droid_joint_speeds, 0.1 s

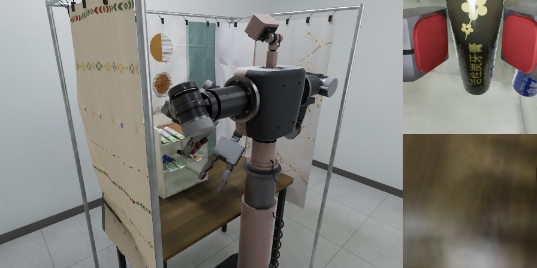R joints -84 93 71 -90 34 81 -90, 288 49 85, 5 62 -78, 95 21 22, 106. L joints -146 -117 -33 66 -3 -107 -74, 442 77 208, 53 13 -84, -23 97 1, 25. Camera -596 848 805, 72 -60 -34, -64 -77 0

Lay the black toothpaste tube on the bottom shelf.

[0.05, 0.13, 0.90, -0.11, 0.06, 0.84, -0.03, 0.00, 0.00, 0.00, 0.00, 0.00, 0.00, 0.00, 0.00, 0.77]
